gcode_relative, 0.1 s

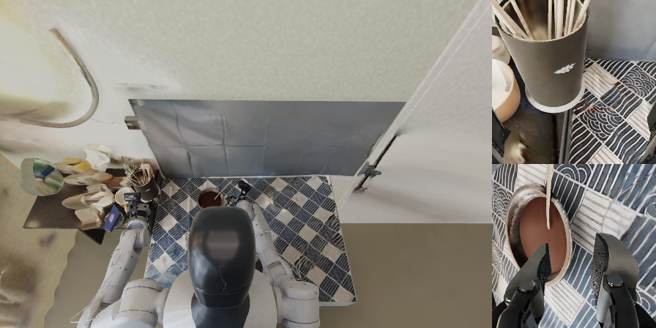R 569 -1 89, 62 39 -68, -21 -76 -62, 35. L 517 410 231, 96 8 -25, 9 -100 3, 120. Camera -105 -49 1424, 56 -3 -82, -1 -100 3

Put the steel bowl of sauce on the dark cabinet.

T1 G91 G1 X-0.8 Y-7.9 Z5.3 A0.1 B0.3 C0.1 S75.8
T2 G91 G1 X-0.1 Y-12.4 Z-8.5 A-2.4 B1.5 C-0.2 S116.1
